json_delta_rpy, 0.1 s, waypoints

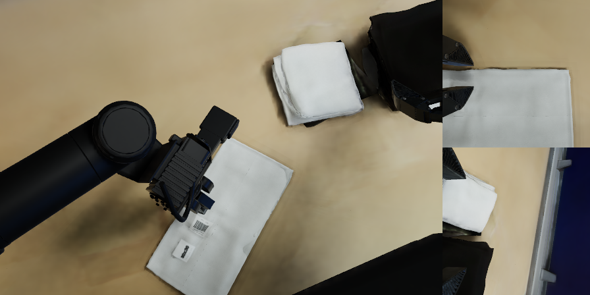R 375 -339 225, 79 19 -59, 26 -96 3, 108. L 301 68 47, 1 0 -100, -75 -67 -1, 31. Camera 157 52 856, 27 -8 -96, -29 -96 0

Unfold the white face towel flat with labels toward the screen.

{"left": {"position": {"x": -0.5, "y": 2.2, "z": -7.3}, "rotation": {"roll": 0.2, "pitch": 0.0, "yaw": 0.1}, "grip": 0.28}}
